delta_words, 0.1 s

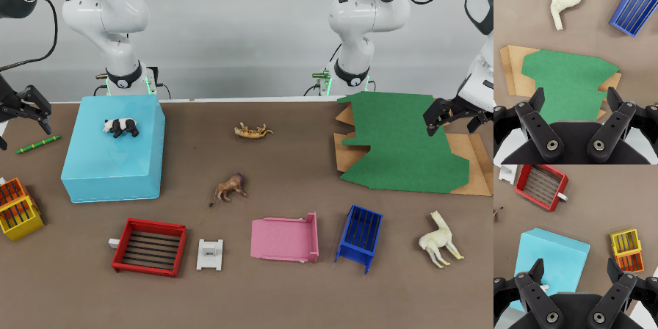R -437 585 482, 17 98 -8, -93 13 -35, 88. L 455 598 532, 3 99 11, -100 4 -7, 88. Camera 889, 2 81 59, 100 -2 0

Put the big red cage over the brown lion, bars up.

R right 12 down 29 near 4 tipnear 6 ccw 7 tipright 5 close 40
